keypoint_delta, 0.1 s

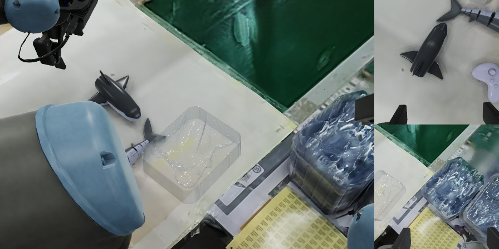R 282 469 329, 5 88 47, 100 0 -10, 87. L -248 668 650, 6 99 10, -28 11 -95, 88. Camera 899, 0 82 57, 100 0 0

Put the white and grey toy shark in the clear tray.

L520557542468495498520508476
